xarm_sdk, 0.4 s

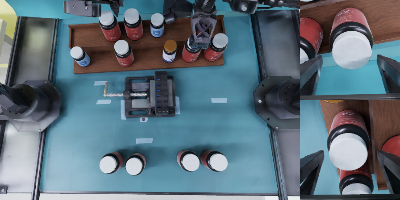R 203 -136 142, 0 1 -100, 99 -10 0, 65. L 276 161 182, 0 0 -100, 15 99 0, 66. Camera -133 4 676, 22 3 -97, -1 -100 -3
right.set_servo_cartesian([202.9, -135.9, 141.8, 179.9, -0.5, 84.2])
right.set_gripper_position(788)
left.set_servo_cartesian([276.5, 160.8, 182.4, -179.9, -0.1, 171.4])
left.set_gripper_position(791)

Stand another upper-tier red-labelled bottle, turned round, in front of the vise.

right.set_servo_cartesian([200.1, -139.7, 128.3, 180.4, 0.5, 84.1])
right.set_gripper_position(799)
left.set_servo_cartesian([274.2, 164.0, 170.7, -180.3, -0.7, 171.4])
left.set_gripper_position(796)
